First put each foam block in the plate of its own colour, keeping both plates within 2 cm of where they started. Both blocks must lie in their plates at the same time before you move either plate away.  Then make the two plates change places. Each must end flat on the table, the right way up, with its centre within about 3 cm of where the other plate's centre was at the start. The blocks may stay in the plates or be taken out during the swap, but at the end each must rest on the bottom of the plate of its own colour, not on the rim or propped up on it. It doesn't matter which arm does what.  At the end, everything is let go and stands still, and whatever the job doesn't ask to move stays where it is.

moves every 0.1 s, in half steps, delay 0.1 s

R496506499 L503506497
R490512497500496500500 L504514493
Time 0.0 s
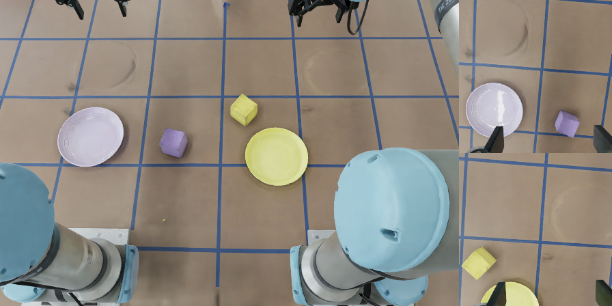C567 R554656398502600508600497508088 L433641390499600501600501508088

R468544489498486499500 L517548476500504500500
R445574480498474499500 L530580461500508500500
R418614468496456499500 L545622440500514500500
R395646459494444500500 L556654423500520500500
R379668452492432500500 L566678411500526500500
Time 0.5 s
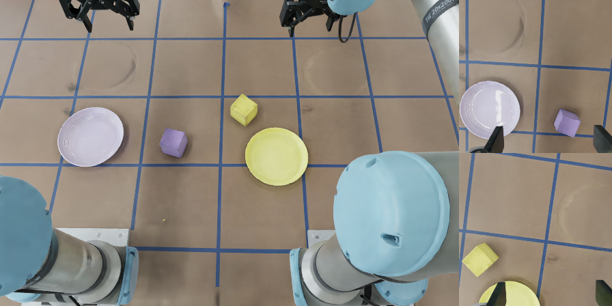C567 R548663396502600508598497517088 L436650386499600500600501505088

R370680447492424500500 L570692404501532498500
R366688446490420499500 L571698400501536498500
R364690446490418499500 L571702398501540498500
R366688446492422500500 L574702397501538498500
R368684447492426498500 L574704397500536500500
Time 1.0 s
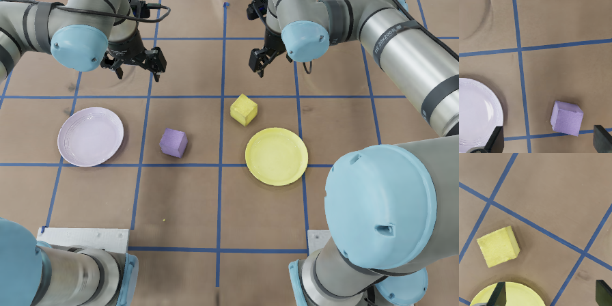C567 R529690389500600503585498553088 L446679372499600500599501489088

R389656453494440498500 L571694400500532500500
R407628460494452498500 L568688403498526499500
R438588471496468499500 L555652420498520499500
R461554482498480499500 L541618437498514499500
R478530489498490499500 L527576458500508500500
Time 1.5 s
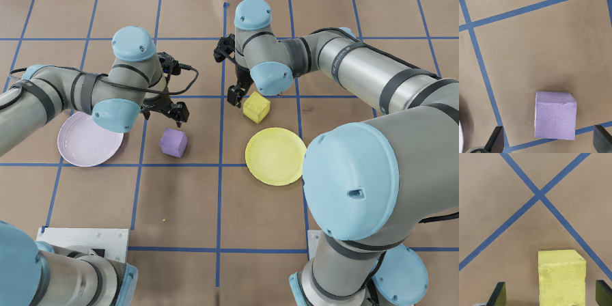C567 R513712383500600500565500576088 L456707358500600500596500473088

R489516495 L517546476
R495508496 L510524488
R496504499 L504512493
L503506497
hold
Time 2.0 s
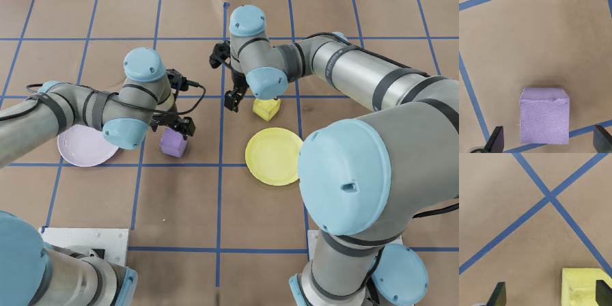C567 R511715382500600500563500578088 L459714354500600500596500471088

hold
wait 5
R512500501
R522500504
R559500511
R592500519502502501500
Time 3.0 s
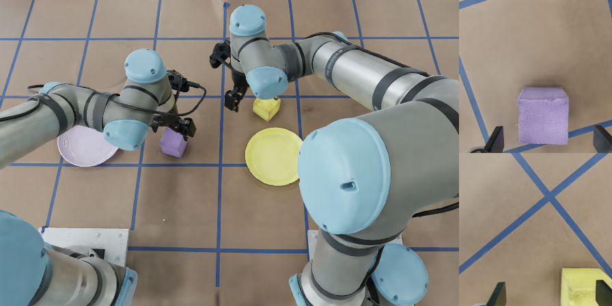C567 R512715382500600499563500578088 L459715354500600500596500471088

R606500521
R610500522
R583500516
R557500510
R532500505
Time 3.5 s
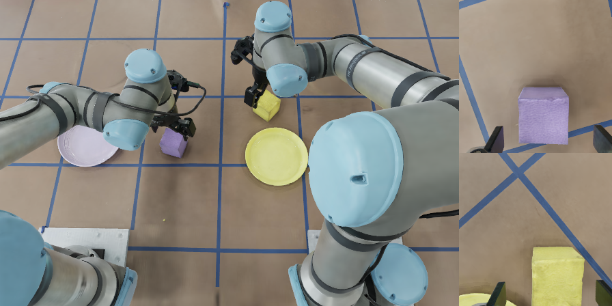C567 R526715385500600500564500577088 L459715354500600500596500471088

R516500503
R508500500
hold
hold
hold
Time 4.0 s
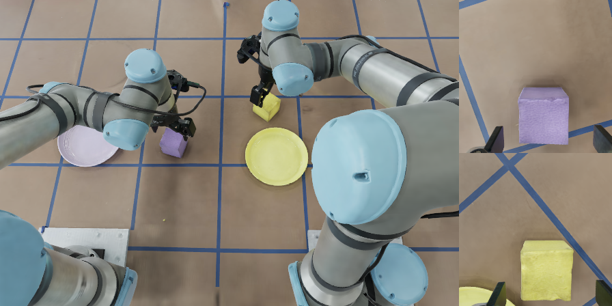C567 R529715386500600500564500577088 L459715354500600500596500471088

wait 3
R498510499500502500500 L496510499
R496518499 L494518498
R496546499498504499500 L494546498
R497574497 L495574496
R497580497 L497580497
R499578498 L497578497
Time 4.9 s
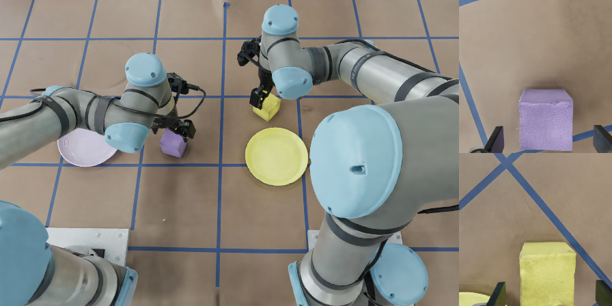C567 R529719386500600500565500576088 L458719354500600501596500471088

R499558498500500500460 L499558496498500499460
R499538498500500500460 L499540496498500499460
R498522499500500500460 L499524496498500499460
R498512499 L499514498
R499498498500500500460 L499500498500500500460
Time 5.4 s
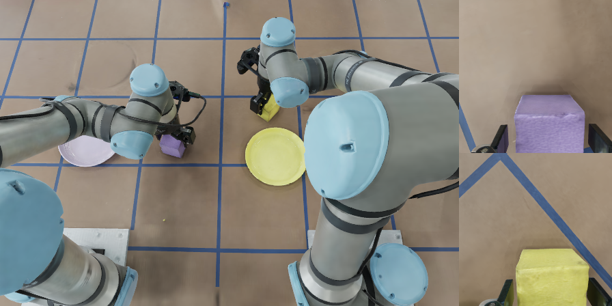C567 R529727386500600500565500576068 L458727354500600500596500471073

R499488498500500500460 L497488497500500500460
R501456475500504500460 L477454500500500500460
R505424454500506500460 L456420502500498500460
R512422403500514500460 L406412508500494500460
R516428359500520500490 L363414514500490500460
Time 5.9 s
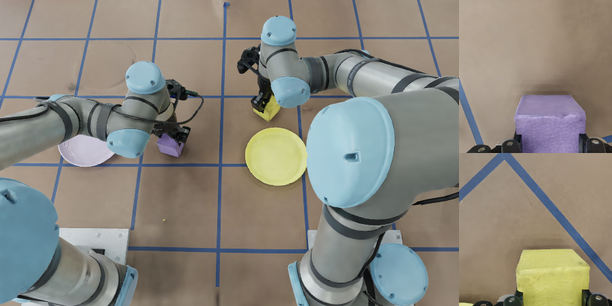C567 R529723383500600500566500575050 L456723354500600500596500471049

R521458321500526500490 L320438516500484500490
R524486295500530500490 L293462517500480500490
R523524307500528500490 L277482516500478500490
R519552326500526500490 L268494516500476500490
R514562375500518500490 L275520516500478500490
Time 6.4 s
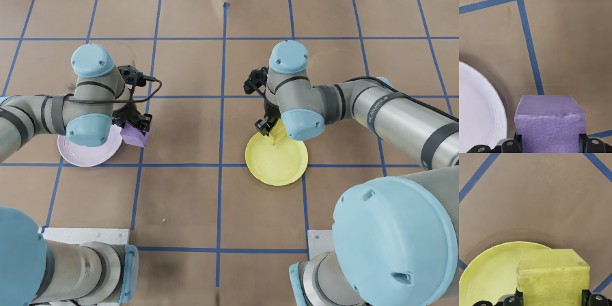C567 R532717358500600500575500566050 L430714357500600500598500479049

R510560415500512500490 L283544514500480500490
R506544452500506500490 L326562512500484500490
R503528474 L364576508498490499490
R501514488 L412566503498494499490
R500508494 L448552501
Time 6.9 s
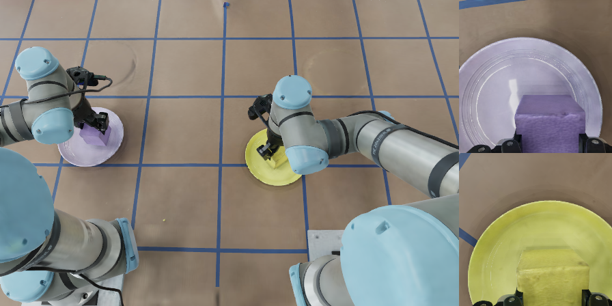C567 R534725345500600500579500561050 L400720360500600500599500488049

R499504498 L473532498
L488518499
L496510499
L499506498
hold
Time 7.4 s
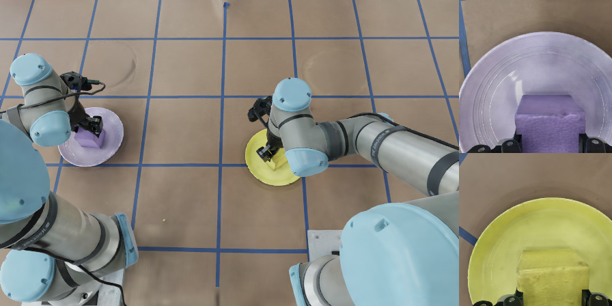C567 R533726344500600500579500561050 L395725360500600500599500489049

hold
hold
hold
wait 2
R502498501500500500538 L499498502500500500539
R502498501500500500538 L499498502500500500539
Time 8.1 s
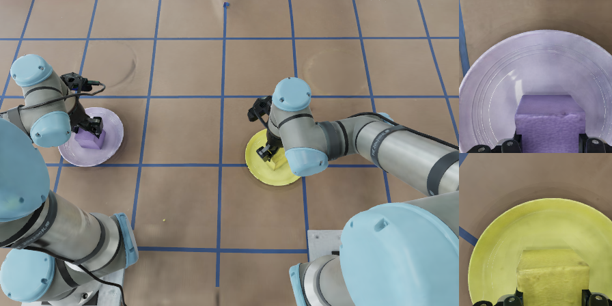C567 R533726345500600500579500561050 L395726360500600500599500489049

R502488501500500500538 L499486502500500500539
R502476501500500500538 L499476502500500500539
R507450504494500505534 L489448503500500494539
R512426508490500512518 L480426505500500487524
R540430528474500532500 L440432507497500462509
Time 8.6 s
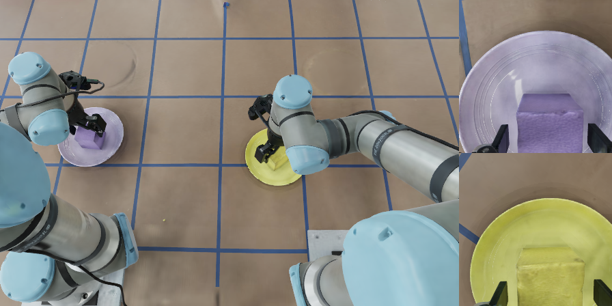C567 R534723345500600499579501561086 L395723360501600499599499489084

R563442548460502553500 L403444511495500438500
R594462569446502572460 L366466515493498417460
R617476586438502584460 L342484519491498402460
R613506583440502585460 L358520517492498412460
R605532576444502579490 L381548515495498426490
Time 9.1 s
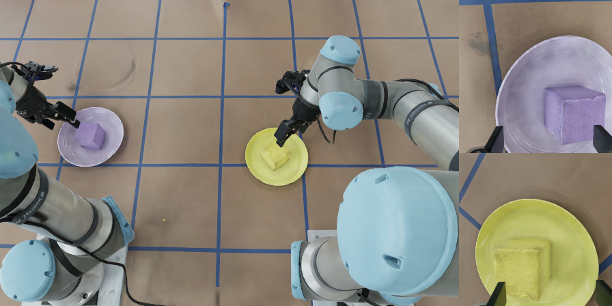C567 R544716352474594477574535557082 L381716361533594495594467490084

R576548555460504559460 L420552510498498449460
R550558537471504542460 L450548506501498469460
R529546521484502525471 L474534503501498484472
R514534510492502512471 L487520502500500492475
R507520504496500507481 L494512500501500496479
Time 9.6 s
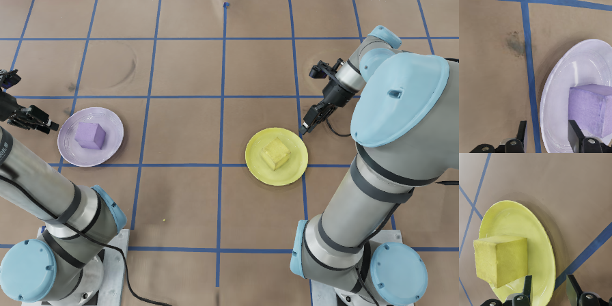C567 R555722360449576460560565546031 L369723363556583494582444491039

R501510502497500503495 L496506501501500498490
R502506501
hold
hold
hold
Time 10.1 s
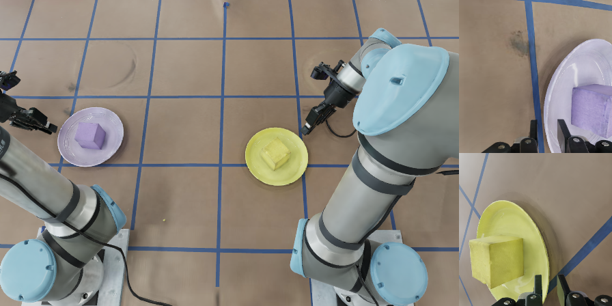C567 R555723360447574459559567545019 L368724363557582494581442491024

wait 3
R495504496 L504506499
R490510493 L511512497
R481524486 L522528496
R471538479 L533542493
R473536480 L531540494
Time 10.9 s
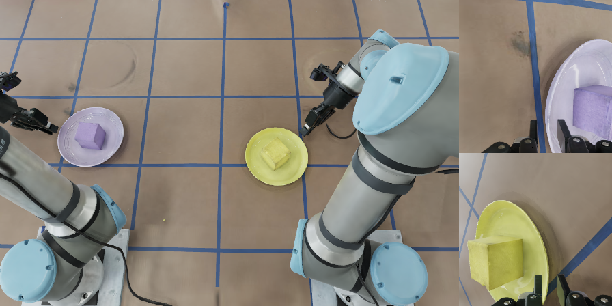C567 R555725360447574459559567545019 L369725363557582494582443491024

R478530483 L526532495
R485520487 L518522497
R490512493 L511512497
R493506494 L507506498
R497504497 L505504497
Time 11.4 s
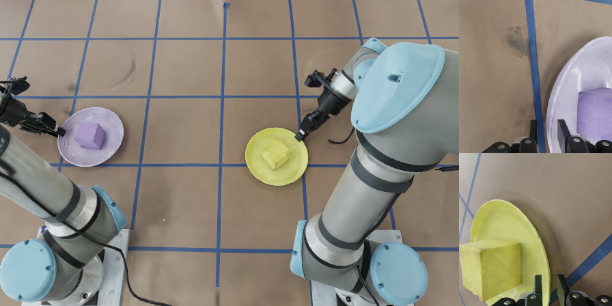C567 R552729358447574459559567545019 L372729363557582494582443491024

R497502497500500500481 L505502497498500499477
R499502498500500500481 L504502499500500500477
R499502498500500500481 L502502499500500500477
hold
R498500499500500500493 L500500500500500500485
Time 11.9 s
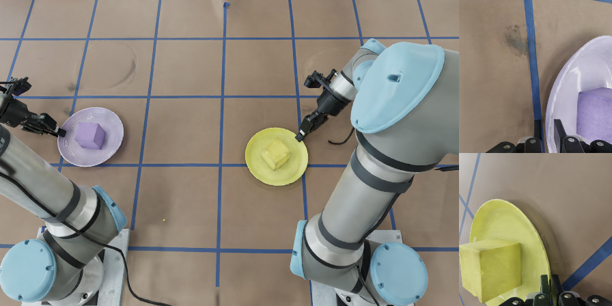C567 R552729357447574459559567545006 L373730362557582494581443491010

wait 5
R502488501 L500488500
R502474501 L500474500
R493458510 L509458492
R485444523 L518444482
R457452554 L548452456
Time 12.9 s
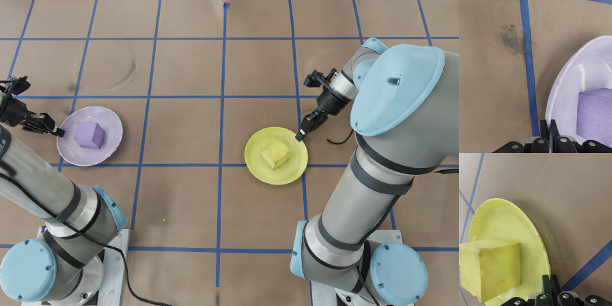C567 R551727357447574459559568545004 L373727362557582494581442491005

R431464580 L578466431
R393478608 L618480403
R363488627 L648490385
R334494633 L675496380
R315496634 L692498379
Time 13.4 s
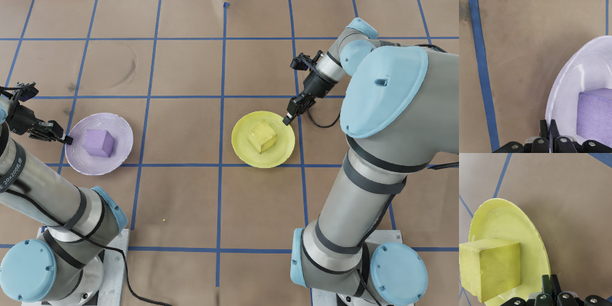C567 R539722370447574459559567545004 L386722351557582494581442491005

R300498623 L704500387
R290500614 L712502395
R280500596 L719502408
R274500582 L722502417
R268500561 L726502431
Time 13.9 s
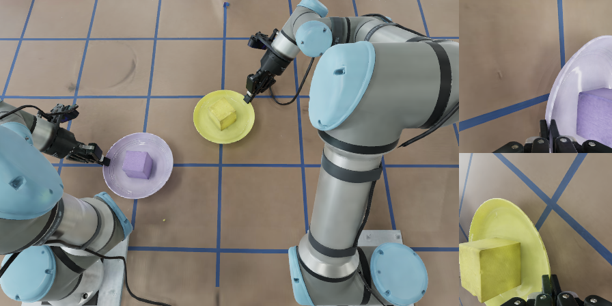C567 R510722388447574459559567545004 L417722335557582494581443491005

R263500548 L729502442
R261498528 L725502457500496500496
R259498513 L719500470500494500496
R259498492 L716500488501484498496
R259500476 L714498502501474498496
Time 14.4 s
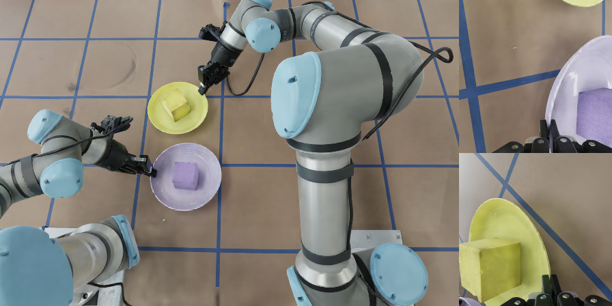C567 R475722395447574459559567545004 L450722328556582495582443493005

R262500458 L718498516501462498496
R267500442 L726498524501452498496
R274500424 L731496530501446498496
R280498411 L736496535501442496496
R303502405 L722500533501444496496
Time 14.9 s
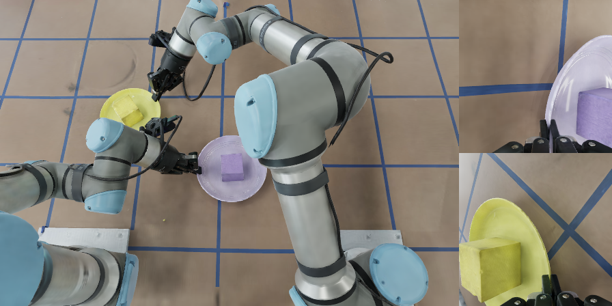C567 R443722389447574459559567545004 L479723330556583504583444506005

R324506403 L708504531501448496496
R369522420 L662520524501460496496
R405536439 L620536518501470496496
R440540462 L574540511501482498496
R467540478 L542540506501490498496
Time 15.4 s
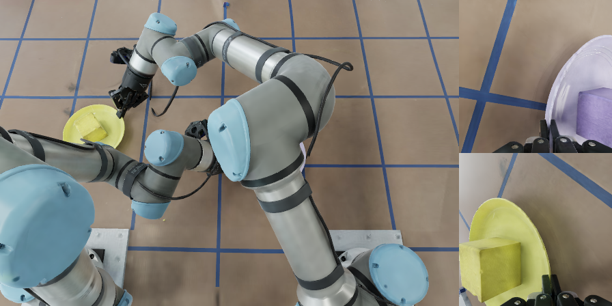C567 R415724375447574459559567545004 L509725335553582519578443528005

R482530489 L522528504
R491520495 L510518503
R496512499 L506510502
R498508499 L504504501
R500504500500500500514 L502502501502498501514
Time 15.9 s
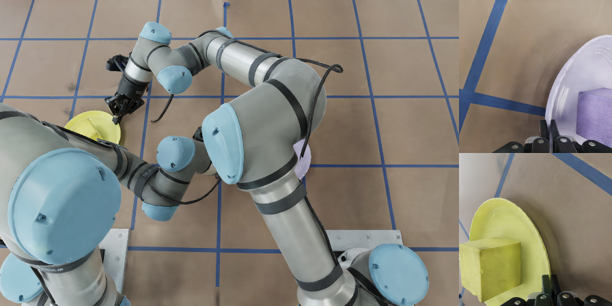C567 R412728373447574459559567545004 L513729336553582520576443530005

R500502500500500500511 L502500501502500501511
R510486509500500500511 L488482497502500501511
R520472516500500500511 L479466494500500500511
R536442527 L464434487500500500507
R547414539 L451408482
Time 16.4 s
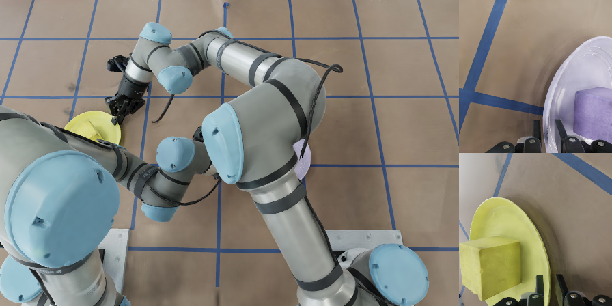C567 R413728373447574458559567545016 L513728336553582521576443530017

R542388535502500501540 L459388482500500500540
R531372528502500501540 L467374484500500500540
R522386519502500501540 L480394490500500500540
R513406512502500501540 L488414492500500500540
R508436509502500501540 L493442496500500500540
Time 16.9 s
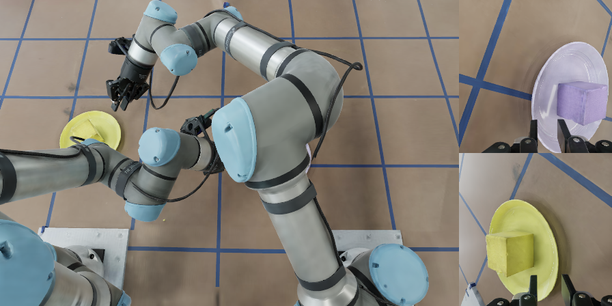C567 R418713378447574459559567545035 L507712334553582521576443530031

R505458506502500501540 L496466499500500500540
R503474505500500500533 L498482499500500500536
R503484505500500500533 L498490499500500500533
R501488504500500500523 L498494499500500500529
R501492504502500501509 L498496499500500500519
